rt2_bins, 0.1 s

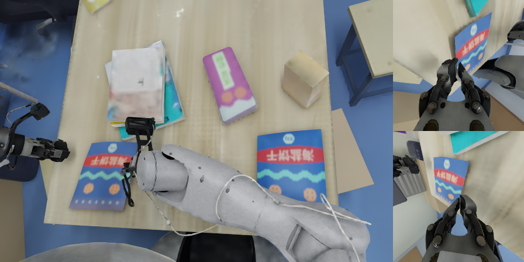R 279 174 83, 12 61 -78, 16 -79 -60, 0. L 301 398 80, 0 -59 -81, -30 -77 56, 0. Camera 190 -177 869, 23 23 -94, 10 -97 -22

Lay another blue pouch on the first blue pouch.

0 120 130 126 128 128 128 255 121 131 126 128 129 126 255
